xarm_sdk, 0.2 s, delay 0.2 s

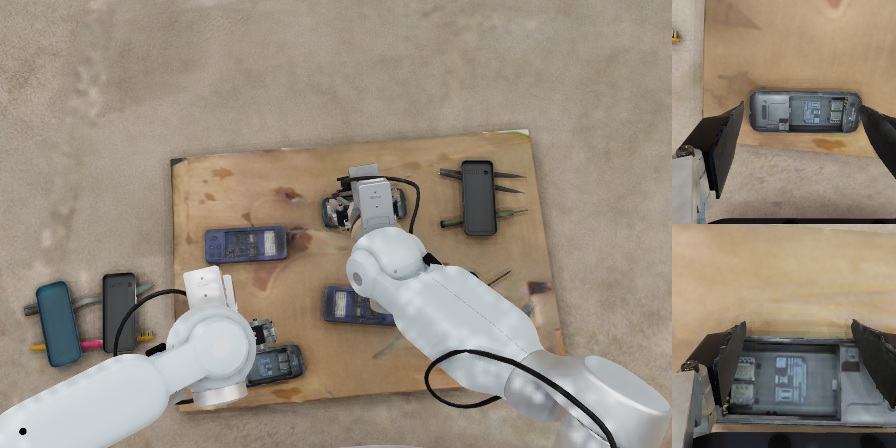R 572 -76 43, 59 5 -81, 8 -100 0, 66. L 338 124 153, 14 1 -99, 11 -99 0, 73. Camera 178 -3 1391, 24 -2 -97, -9 -100 0
right.set_servo_cartesian([571.8, -76.0, 43.4, -179.9, -36.2, 4.3])
right.set_gripper_position(584)
left.set_servo_cartesian([337.6, 123.5, 153.1, 179.8, -8.4, 6.6])
left.set_gripper_position(645)

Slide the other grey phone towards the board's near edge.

right.set_servo_cartesian([545.4, -77.2, 40.5, -179.8, -35.8, 4.4])
right.set_gripper_position(581)
left.set_servo_cartesian([353.6, 183.9, 138.5, 180.1, -8.8, 7.5])
left.set_gripper_position(674)
